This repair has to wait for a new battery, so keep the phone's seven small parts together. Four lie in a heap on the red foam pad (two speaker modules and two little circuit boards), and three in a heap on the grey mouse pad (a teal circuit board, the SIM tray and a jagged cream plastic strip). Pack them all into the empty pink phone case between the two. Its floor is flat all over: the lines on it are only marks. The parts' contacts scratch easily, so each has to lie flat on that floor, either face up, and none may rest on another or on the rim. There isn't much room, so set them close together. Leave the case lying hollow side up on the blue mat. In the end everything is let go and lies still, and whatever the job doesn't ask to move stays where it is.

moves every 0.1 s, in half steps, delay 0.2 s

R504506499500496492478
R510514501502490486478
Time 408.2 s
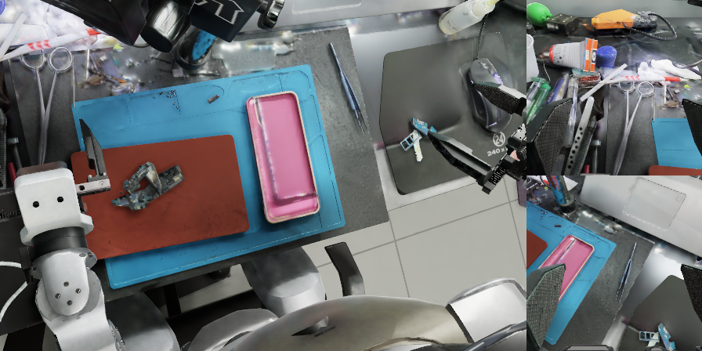C570 R602630278445560558574503568083e627621215 L495655272480533592598498521082e520644186

R523530500503478468487
R530540503505468454500
R541554502505454439500
R549562504505444433500
R556572502502430428500
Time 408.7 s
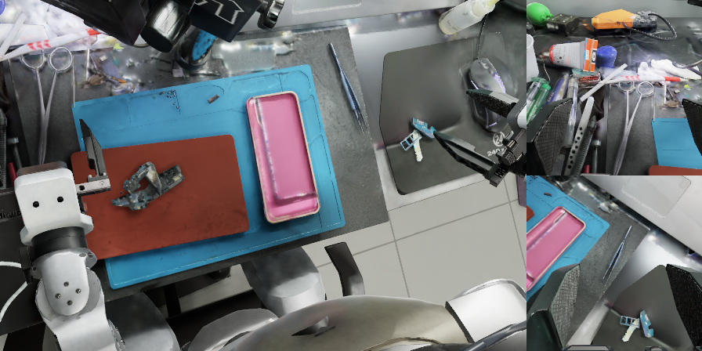C570 R608637277452572550560485579061e629616214 L495655272480533592598498521082e520644186

R560576501499422425500
R563580499492416429500e520454545
R563580498487412432500e516456559
R561578497481414443500
R560576494479418450500
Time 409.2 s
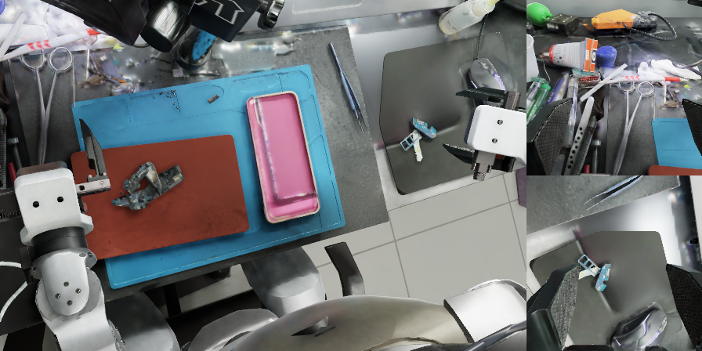C570 R621653278476594525494473596061e633609221 L495655272480533592598498521082e520644186

R554566493478428460500
R549560489477436466500
R537544488479454477500
R529532486482468482500
R518516487488484490500
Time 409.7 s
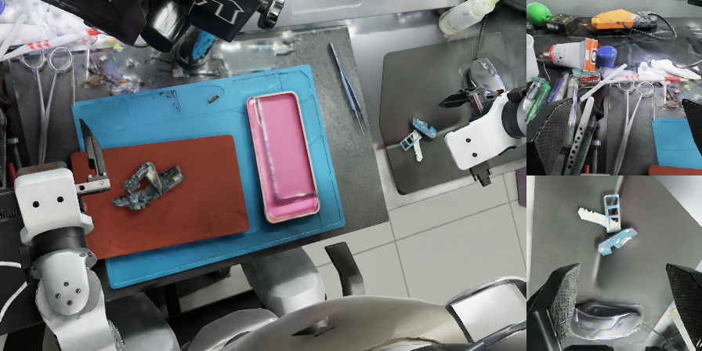C570 R630666279496600504440494580061e632605234 L495655272480533592598498521082e520644186

R509504496495492494500
R506496502
R502494507
R502494509
R500494508
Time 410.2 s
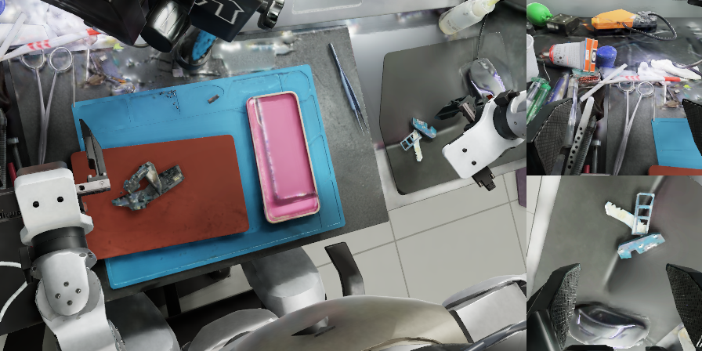C570 R633669276500600498435502576061e631606237 L495655272480533592598498521082e520644186

R500496506
R499496504
R499498504
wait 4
Re499472510
Re496446522
R499502496e490430535
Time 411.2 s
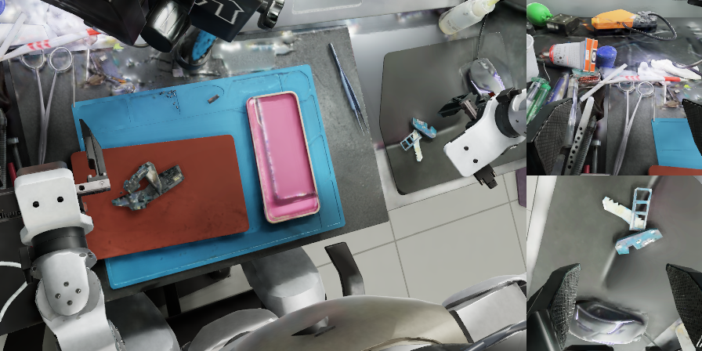C570 R633668278501600500434501575061e631603239 L495655272480533592598498521082e520644186

R495510488496502505500e480436540
R504506487e475438543
R516506480495506496500e474446538
R533504472493510494500e481458524
R547502468495514490500
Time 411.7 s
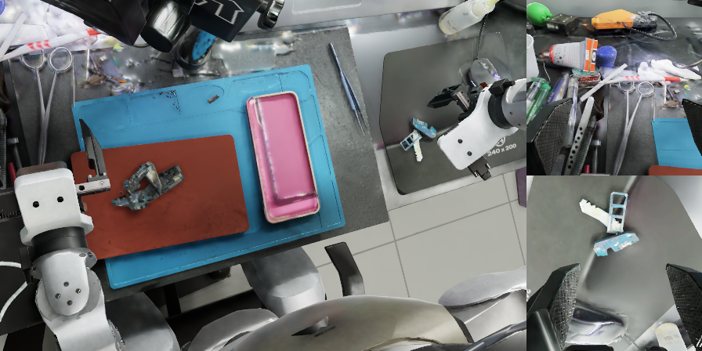C570 R627668281497600501430497571061e628594246 L495655272480533592598498521082e520644186

R549500466496516493500
R534494483502512494500
R513492500504506499500
R509496498
R509502492
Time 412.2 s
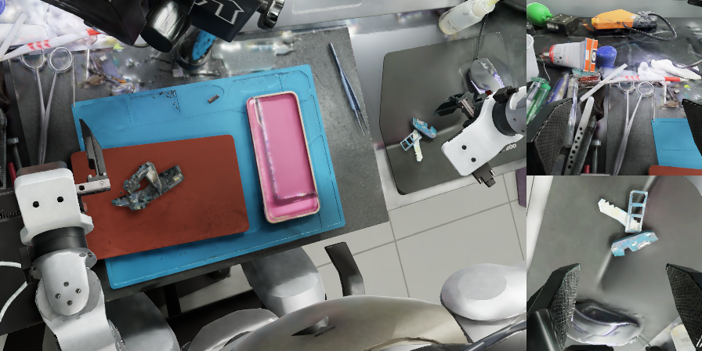C570 R632668279500600500433500575061e627590248 L495655272480533592598498521082e520644186

R510502488
R510504486495502496500
R508504488
R504502493
R504502495
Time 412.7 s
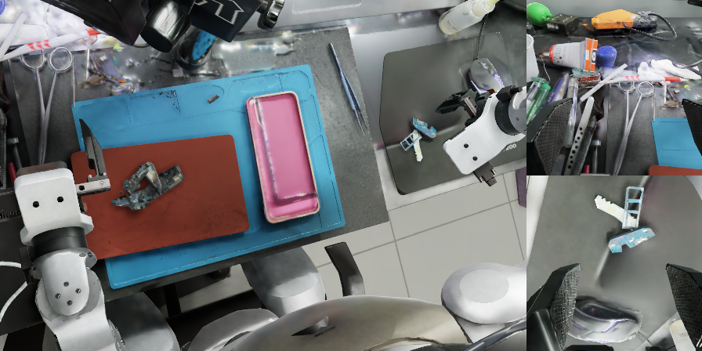C570 R632668278500600500434500575061e627589248 L495655272480533592598498521082e520644186

hold
hold
hold
hold
R499504502500514500468
R501508502500528500468
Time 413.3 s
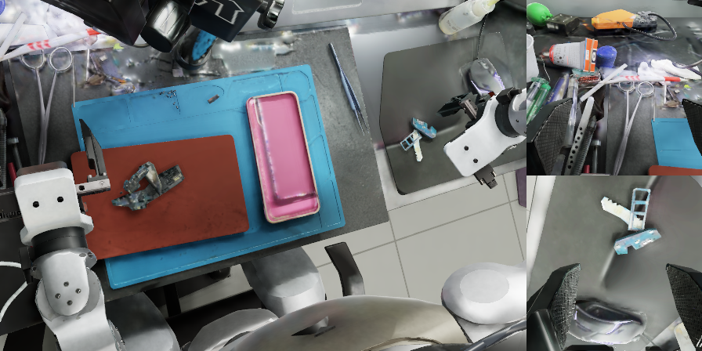C570 R633668277500600499434501575061e627590248 L495655272480533592598498521082e520644186

R501516502500558500480
R498526499498580501500
R498532499499602502500
R500534500499614502500
R502534499498612499500
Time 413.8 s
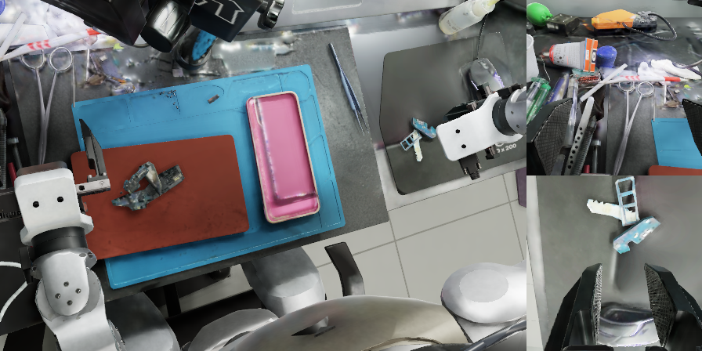C570 R633671278500600500471500596029e627591248 L495655272480533592598498521082e520644186

R503532497496606501500
R503524497498582501500
R501516502500562500500
R503508503501534498500
R499504502500514500500
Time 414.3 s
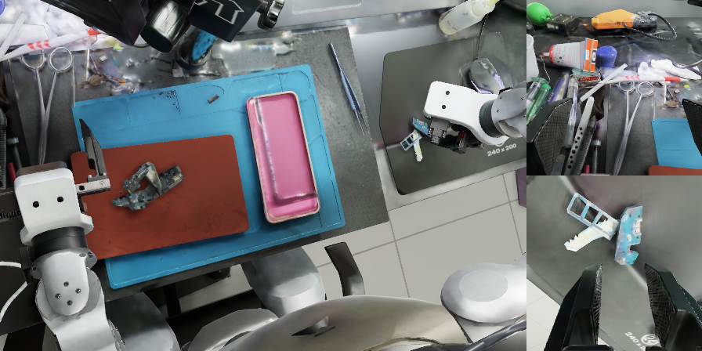C570 R634677278500600499540501592029e626595250 L495655272480533592598498521082e520644186

hold
R497500503
R498502501
R498502501
hold
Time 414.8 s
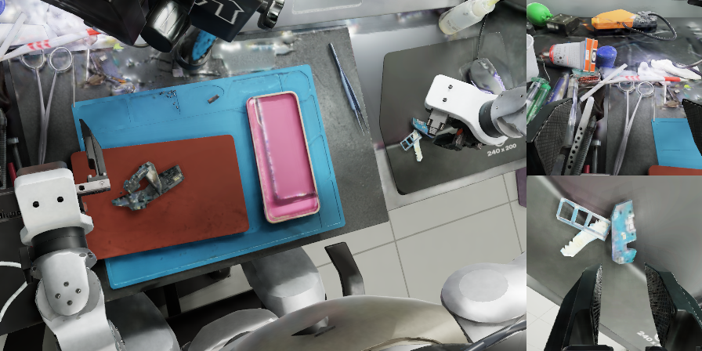C570 R634677278500600499545501589029e626596250 L495655272480533592598498521082e520644186

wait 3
R498502501
R495506503
R495508503500498500500
R497506503
R501506504
R501506502
R501508502
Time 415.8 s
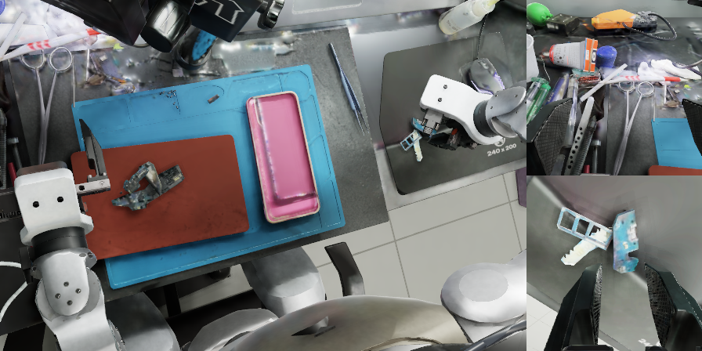C570 R633679278499600499545502589029e626597251 L495655272480533592598498521082e520644186

R502508501
R502508499
R504508499
R504508499
R504508499
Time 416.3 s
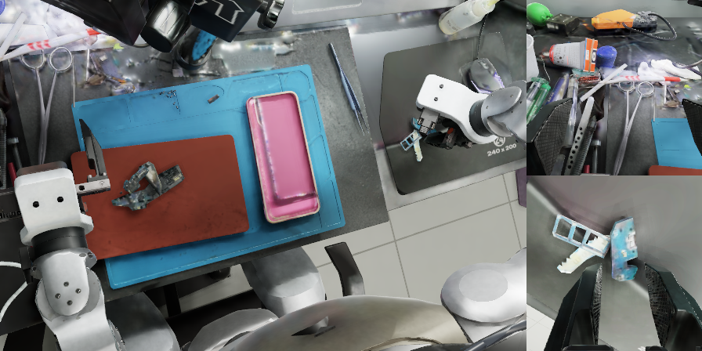C570 R632681279499600499546501589029e626598251 L495655272480533592598498521082e520644186

R505508497
R500500500500500500500
hold
hold
hold
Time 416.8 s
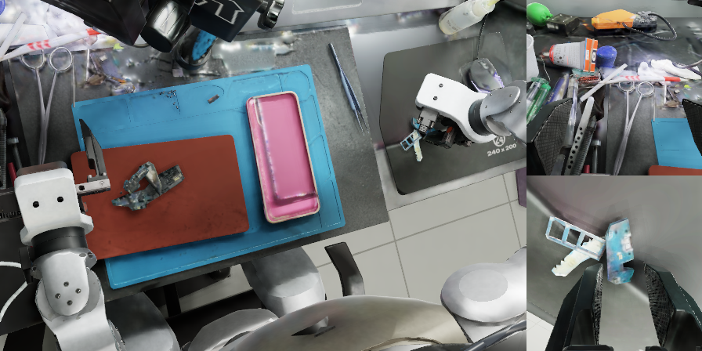C570 R632681279499600500546501589028e625599251 L495655272480533592598498521082e520644186

R499502498
hold
R501502498500500500472
R500502500500500500472
R500502500500500500483
R500502500500500500483
R500502500500500500483
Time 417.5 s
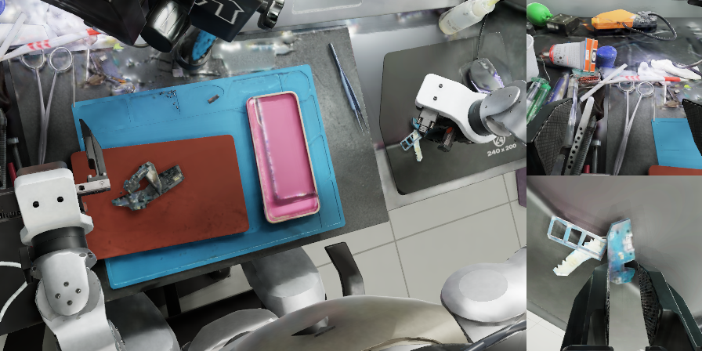C570 R632681279499600499546501589018e626598251 L495655272480533592598498521082e520644186

R500492500
R500484500
R500468500
R503458503
R499468504
R497486503
R497496503
R501494504
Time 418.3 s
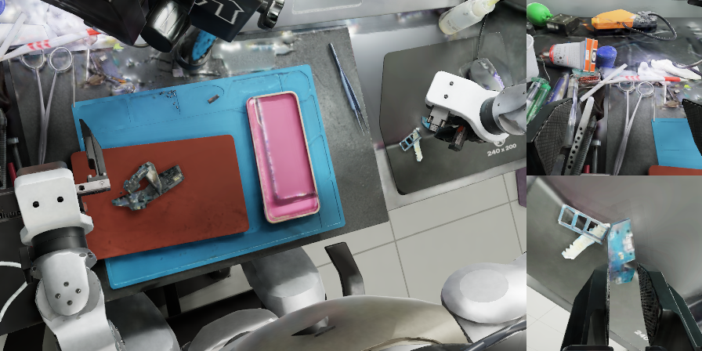C570 R632676279499600499545501589018e626594250 L495655272480533592598498521082e520644186

R501496504
R501496504
R499496504
R501496504
hold
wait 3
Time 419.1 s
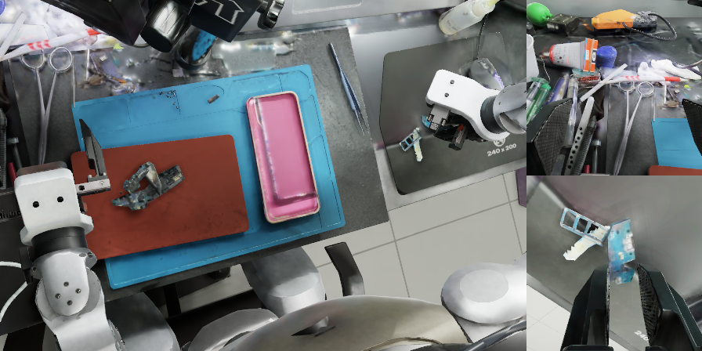C570 R632675279499600499546501589018e626594250 L495655272480533592598498521082e520644186

R500486500
R498470499500498500490
R486468498500486500490
R475474499499474502490
R463488500498454499490
R454494501498442499490
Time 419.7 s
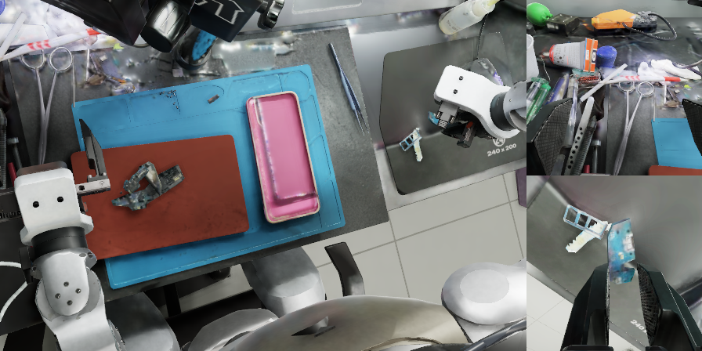C570 R631670280499600500541500591018e626591249 L495655272480533592598498521082e520644186

R439500501499426498490
R433502501501418498490
R424502503501406498490
R418504503500398500490
R410504503500390500490
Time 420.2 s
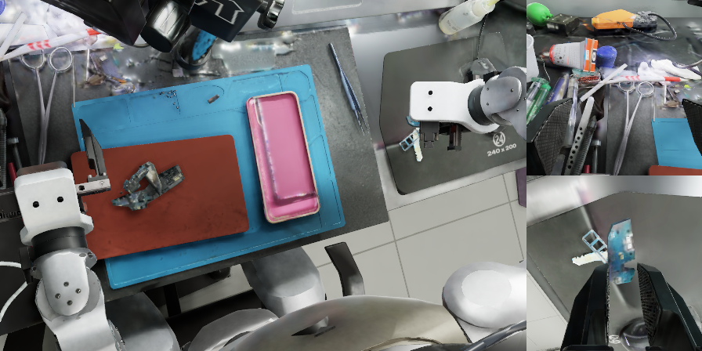C570 R620669281500600500492500600018e626590250 L495655272480533592598498521082e520644186

R408502502501386498490
R405502504501382498490
R405500504501382498490
R408502502501382498490
R412500503501386498490
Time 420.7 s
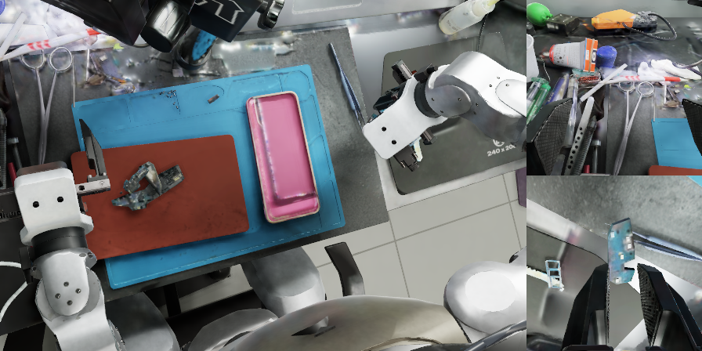C570 R600670283500600499421500561018e622595255 L495655272480533592598498521082e520644186

R417502505501392498490
R422504504501396498490
R430508503501406498490
R437512501501412498490
R448512501501426498490
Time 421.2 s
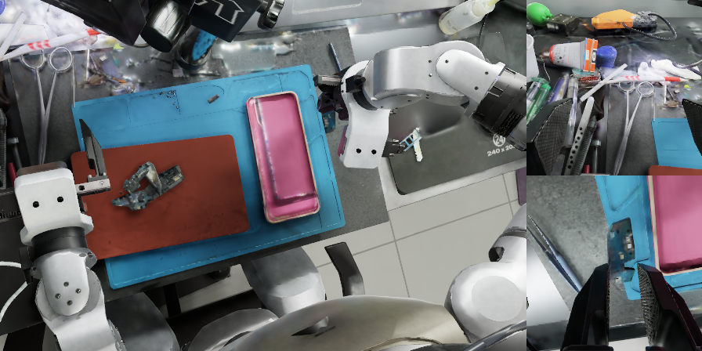C570 R581670284500600500401500488018e614601264 L495655272480533592598498521082e520644186

R454510501501436498490
R468508501501456498490
R475506501500468500490
R485502500502482501490
R485498500501488502490
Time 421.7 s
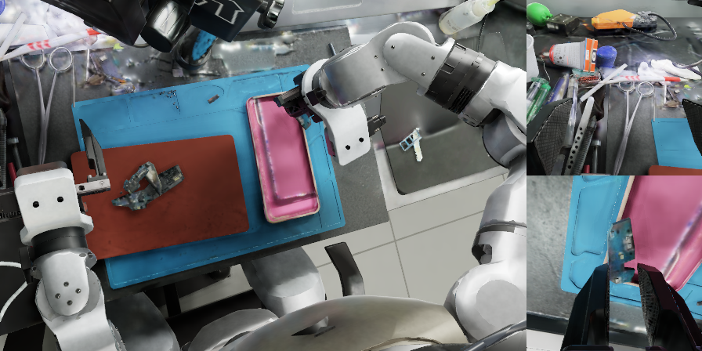C570 R573673285502600500414501449018e605604269 L495655272480533592598498521082e520644186

R487496500501494502490
R487496500
R487496500
R488496499
R490498499
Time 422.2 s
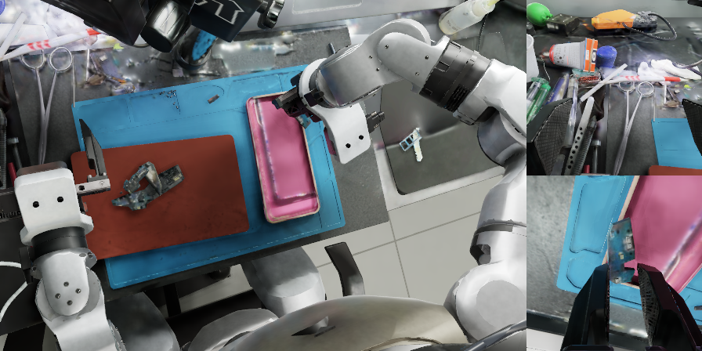C570 R573673285502600500415502447018e604604269 L495655272480533592598498521082e520644186

R492498500
R496498499
hold
hold
hold
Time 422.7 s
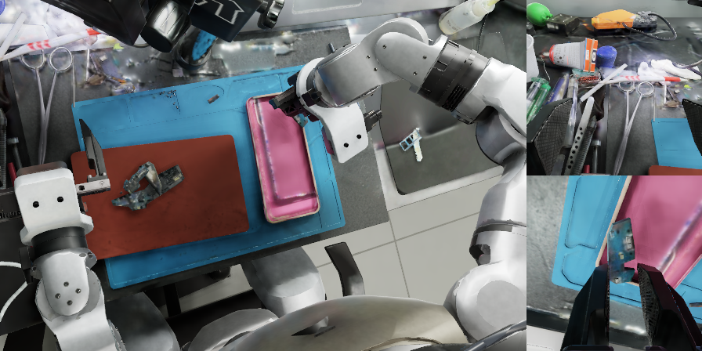C570 R572673285501600500416501445018e603604269 L495655272480533592598498521082e520644186

hold
R498502499
R495506496
R495506496500498500490
R495508494
R495510494
R495508494498496499490
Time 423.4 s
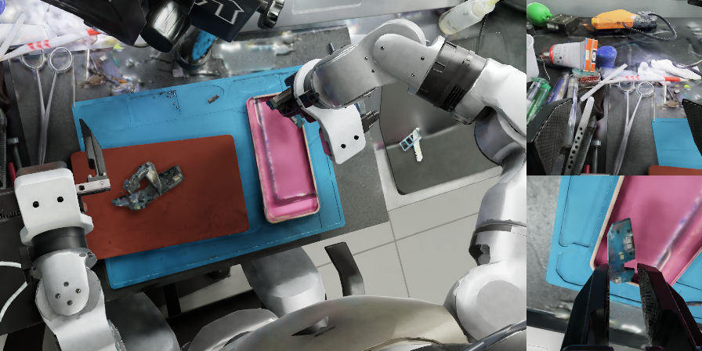C570 R571673285501600501416501445018e603605269 L495655272480533592598498521082e520644186

R497510495
R501510496
R502512499
R504512499
R503512497
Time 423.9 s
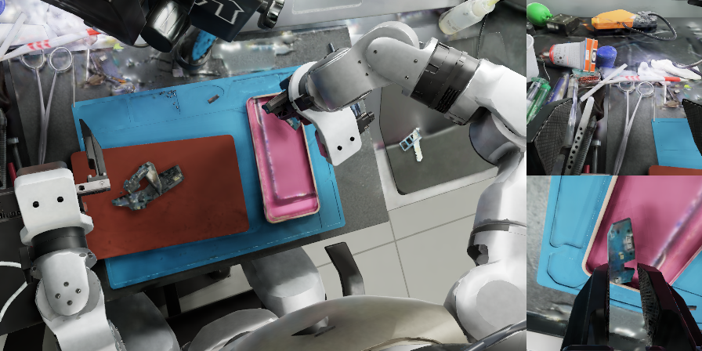C570 R570674284500600500418500443018e602606270 L495655272480533592598498521082e520644186

R503510497
R503510497
R502510499
R502510499
R503508497
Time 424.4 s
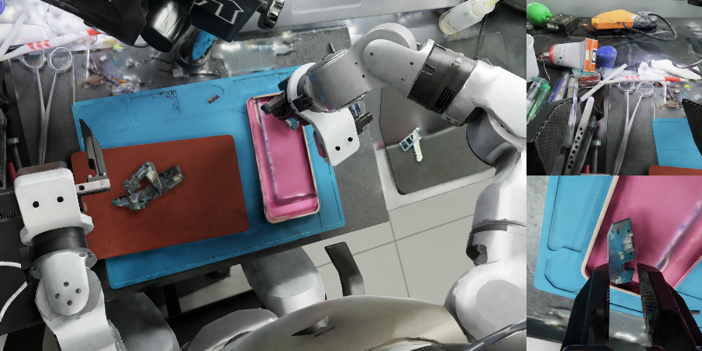C570 R570676284500600500418500443018e602606270 L495655272480533592598498521082e520644186

R503506497
R503506497
R503506497
R503504497
R502502499
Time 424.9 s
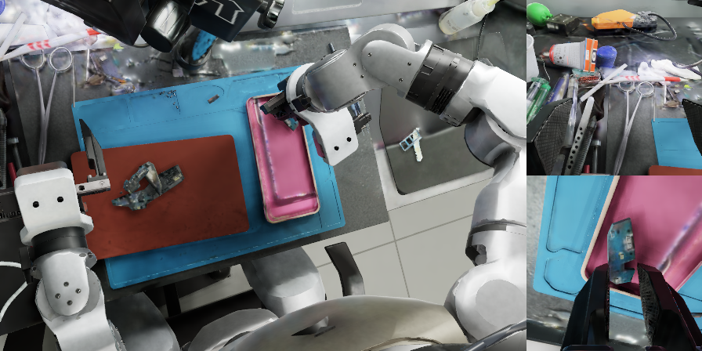C570 R570676284500600500418500443018e602607270 L495655272480533592598498521082e520644186

hold
hold
hold
hold
R500500500500500500514
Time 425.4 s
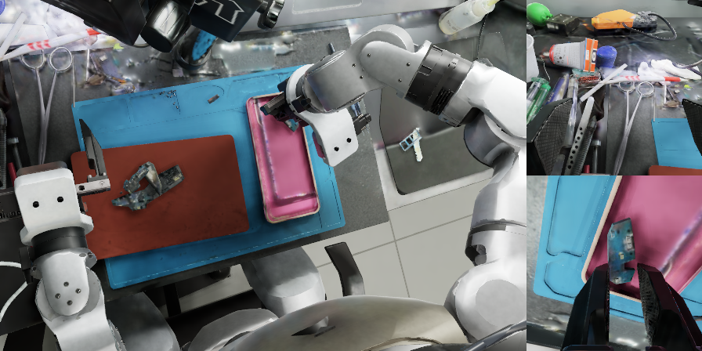C570 R570677284501600500418501443018e602607269 L495655272480533592598498521082e520644186

R498500499500500500505
hold
hold
hold
hold
hold
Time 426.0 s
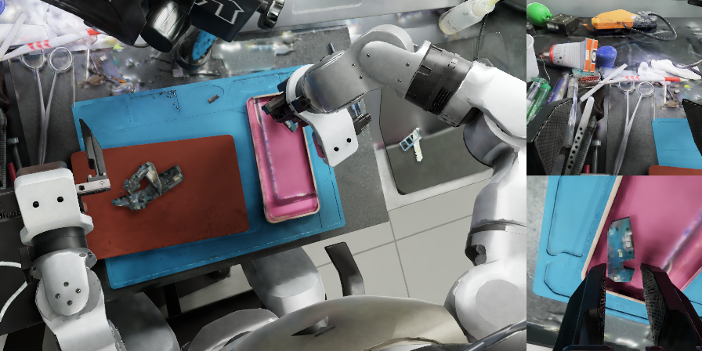C570 R570677284501600500418501443023e602606269 L495655272480533592598498521082e520644186

R500486500
R500472500
R507462498500506500500
R512464495499512502500
R536472492499532502505
R557478491499550504505
R586488485499572502500
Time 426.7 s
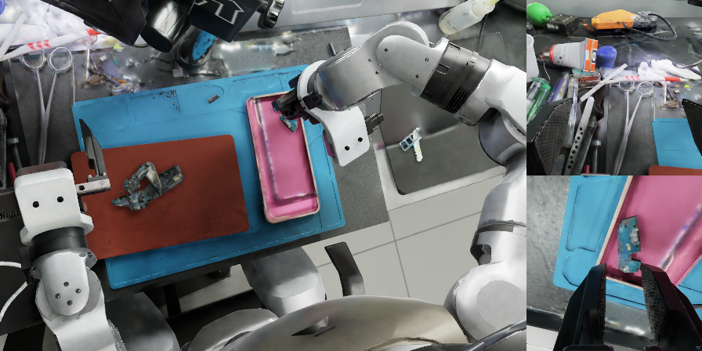C570 R574671284502600501413502450024e607603267 L495655272480533592598498521082e520644186

R598492485501586504500
R613494485501600504500
R618494488503606505500
R618498488503606505500
R620502489503604503500
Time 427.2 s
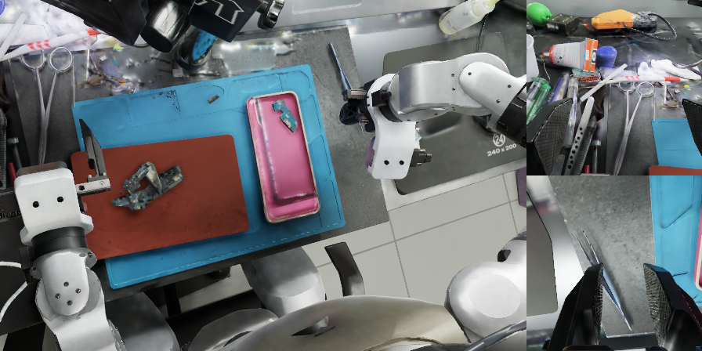C570 R600670281503600499401503514027e621596257 L495655272480533592598498521082e520644186

R612514489501594502500
R609522492502588501500
R583532493500566500500
R568534495501550498500
R538530497501526498500
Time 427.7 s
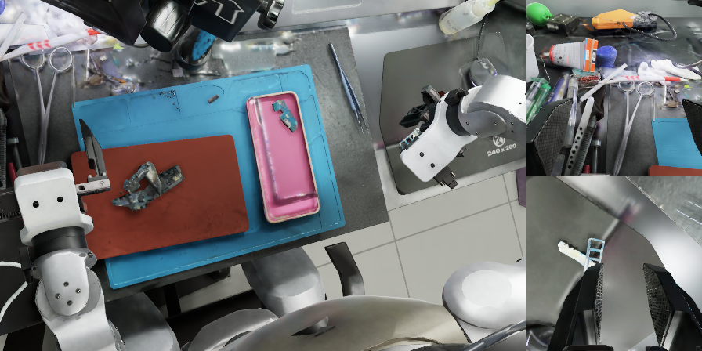C570 R621673277500600499430501572027e626592250 L495655272480533592598498521082e520644186

R526522497501514498500
R518510497501506496500
R516504494
R515500492
R513500491
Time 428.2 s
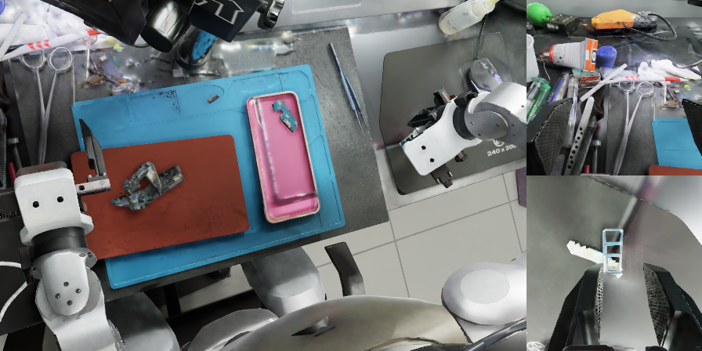C570 R625678278500600501438499579027e626595251 L495655272480533592598498521082e520644186

R513500491
R510500495
R507500496
R504500499
hold
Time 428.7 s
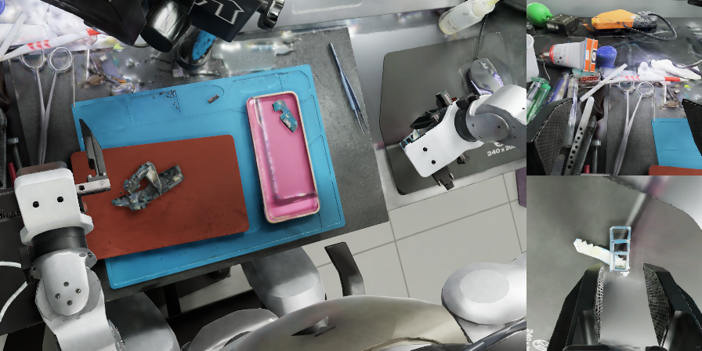C570 R626678277501600500439501579027e626595250 L495655272480533592598498521082e520644186

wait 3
R502502501
R504506501498502501500
R504506501
R501508498
R501508498
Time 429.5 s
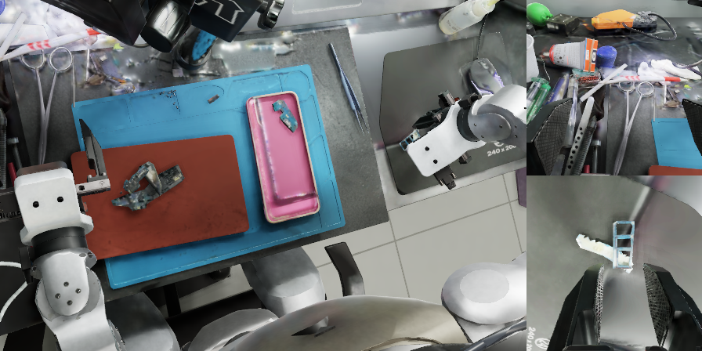C570 R627678277501600499440501580027e626595251 L495655272480533592598498521082e520644186

R499510498
R498510499
R498510499
R498510499
R500510500
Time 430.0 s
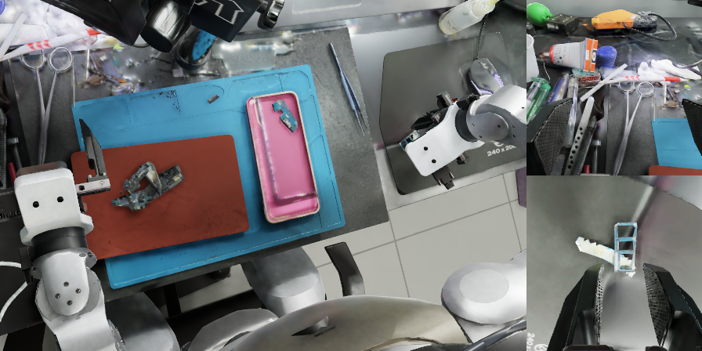C570 R627680277500600499440501580027e626597251 L495655272480533592598498521082e520644186

R502510501
R500510500
R500500500
hold
R500498500
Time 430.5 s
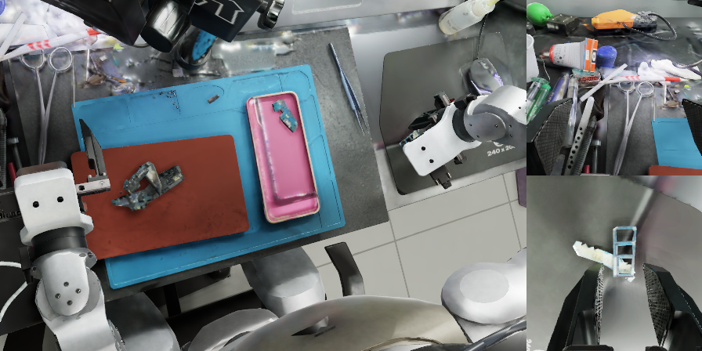C570 R627681277500600499440501580027e626597251 L495655272480533592598498521082e520644186

hold
R498500499
R500502500
R500502500500500500473
R500502500500500500473
R498502499500500500485
R498502499500500500487
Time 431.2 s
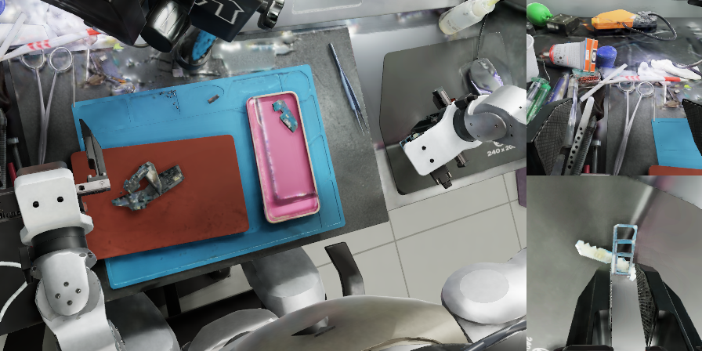C570 R627681277500600499440501580014e626597251 L495655272480533592598498521082e520644186

R499502498499500502487
R499502498499500502487
R499492498
R498484499
R498468499
R501456502
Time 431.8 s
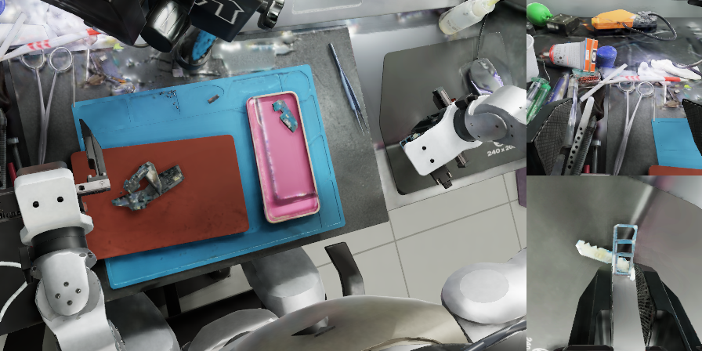C570 R627680277500600499440501580014e626596251 L495655272480533592598498521082e520644186

R497466503
R495484503
R494494505
R498494506
R498494506
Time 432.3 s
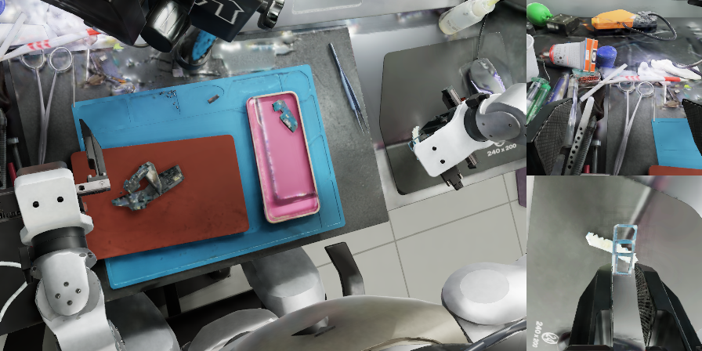C570 R627675276500600498440502580014e626593250 L495655272480533592598498521082e520644186

R498494506
R499494504
R499496504
hold
hold
hold
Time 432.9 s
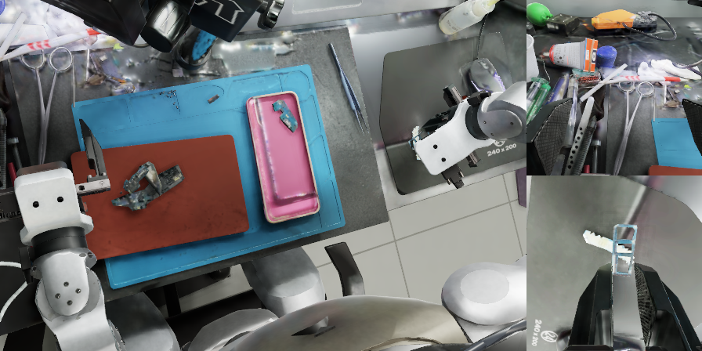C570 R627675277500600499440501580014e626592249 L495655272480533592598498521082e520644186

hold
R500486500
R496474501500498500490
R473470500500486500490
R449476502500476500490
R422486504500462500490
R405496506501452498490
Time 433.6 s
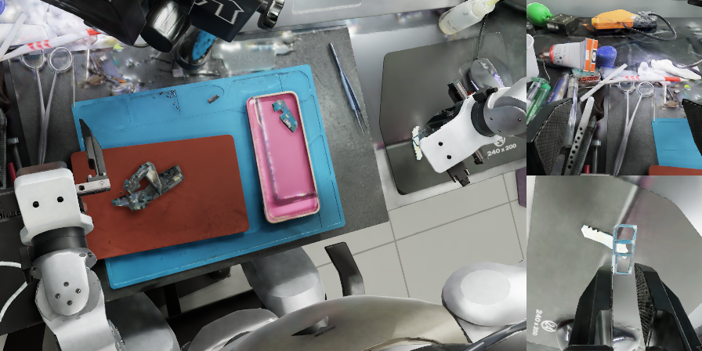C570 R623670278499600499436500577014e626591249 L495655272480533592598498521082e520644186

R383500508501440498490
R368502510501434498490
R361500514502430499490
R359500513502428499490
R363500514503430497490
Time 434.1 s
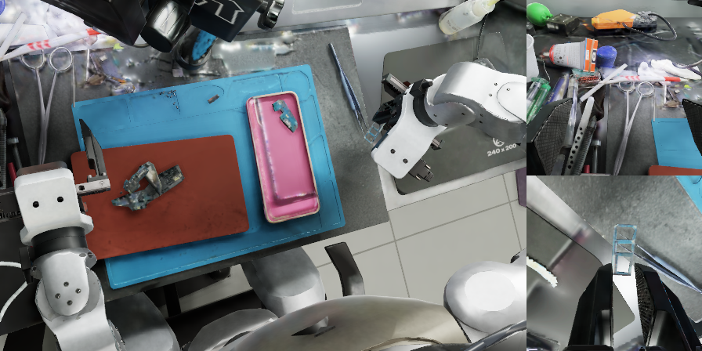C570 R598670280500600498411500545014e622595255 L495655272480533592598498521082e520644186

R369502514503434497490
R387508515505442497490
R404514514504450499490
R433516510502462499490
R452512509502474499490
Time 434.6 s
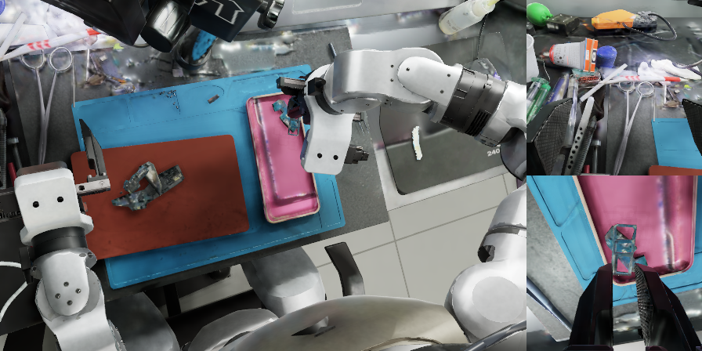C570 R570672282501600499400501499014e609605266 L495655272480533592598498521082e520644186

R475504507502486499490
R484498506504492501490
R489494503504494501490
R487494502503494503490
R487494502503496503490
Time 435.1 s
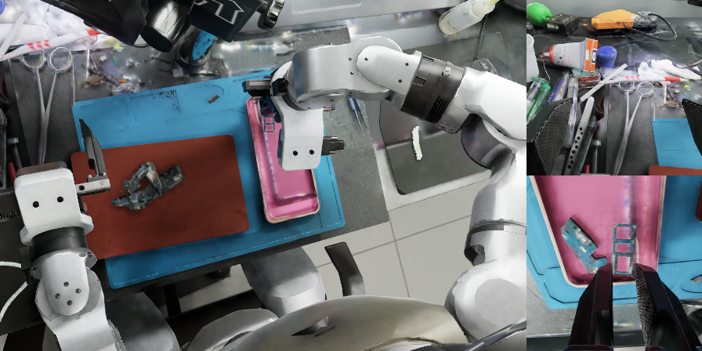C570 R565674283502600499401502490014e602608269 L495655272480533592598498521082e520644186

R487494502503496503490
R489496501
R491496502
R494498500
hold
hold
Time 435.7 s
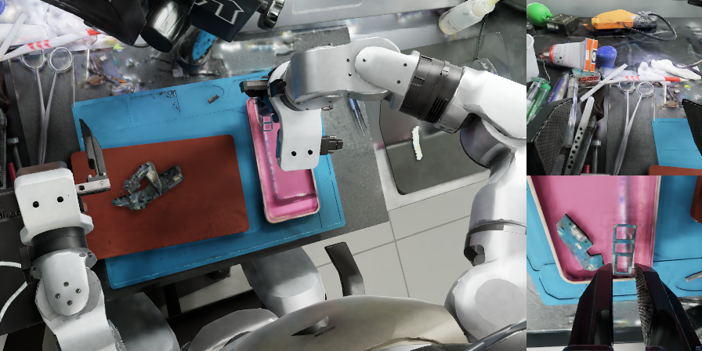C570 R564673283502600500401502488014e601608269 L495655272480533592598498521082e520644186

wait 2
R500504500500502500490
R502508501500504500490
R502508501
R504510499
R504512499
R504512499
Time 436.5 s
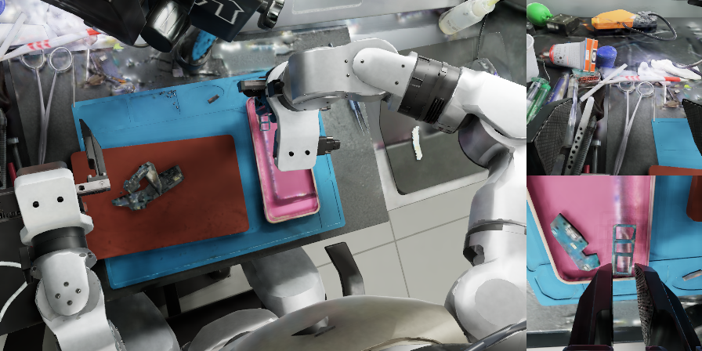C570 R563674284501600501401501489014e601608269 L495655272480533592598498521082e520644186

R504510499
R506510500
R507510498
R505510497
R505510497
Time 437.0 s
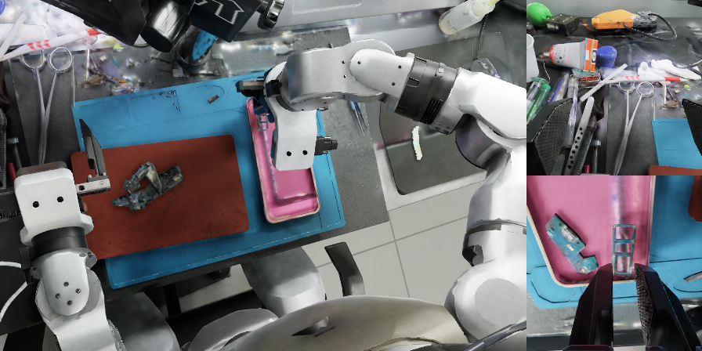C570 R563675284501600501401501489014e601609269 L495655272480533592598498521082e520644186

R504510499
R506508500
R506506500
R507506498
R507504498
